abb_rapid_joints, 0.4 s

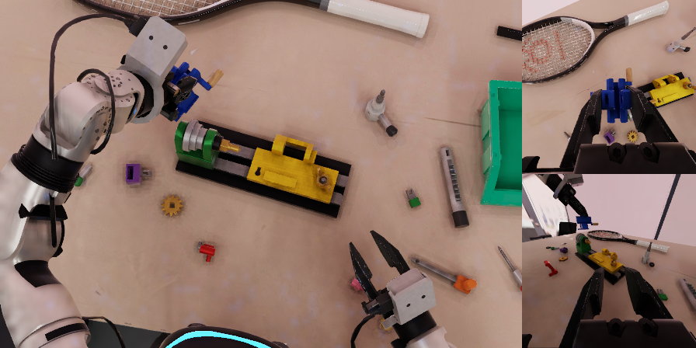R joints 14 -49 11 -19 38 -13 20, 253 -120 99, 75 65 -7, 65 -76 2, 29. L joints -76 57 -36 19 -71 70 -1, 407 161 163, 64 -26 -72, -39 -92 -1, 33. Camera 81 -19 936, 27 6 -96, 22 -98 0
T_ROB_R: MoveAbsJ [13.9,-48.9,11.4,-19.0,37.9,-13.2,20.1], vmax, fine, tool0;
T_ROB_R: g_MoveTo 28.8;
T_ROB_L: MoveAbsJ [-76.4,56.8,-35.7,18.9,-71.5,70.5,-1.1], vmax, fine, tool0;
T_ROB_L: g_MoveTo 33.1;

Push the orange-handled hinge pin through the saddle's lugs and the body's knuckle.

T_ROB_R: g_MoveTo 28.4;
T_ROB_L: MoveAbsJ [-83.9,56.4,-49.1,19.3,-58.3,61.2,-29.2], vmax, fine, tool0;
T_ROB_L: g_MoveTo 0.0;
